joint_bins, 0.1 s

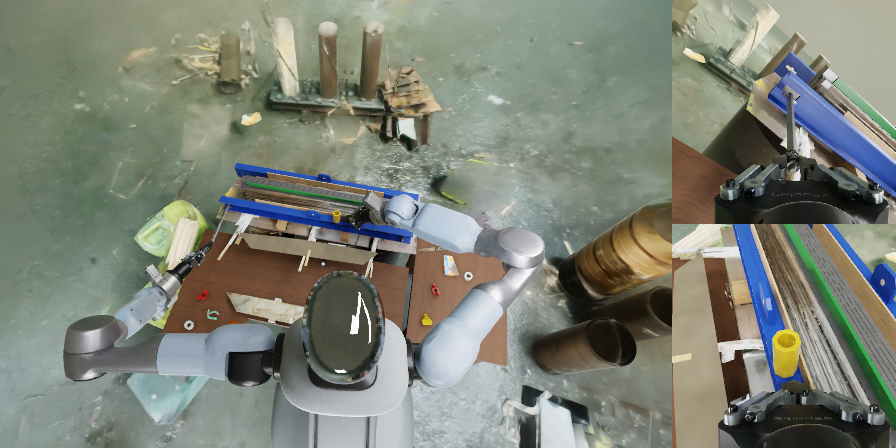R joints 33 47 -78 99 80 -30 -9, 532 12 626, 28 59 -75, 91 -42 1, 0. L joints 36 6 50 -84 -127 -13 49, 431 511 595, 86 -40 -31, -13 -76 63, 14. Camera -101 0 1794, 46 3 -88, 4 -100 -2

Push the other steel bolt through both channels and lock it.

128 128 128 128 128 128 128 0 128 128 128 128 128 128 128 0
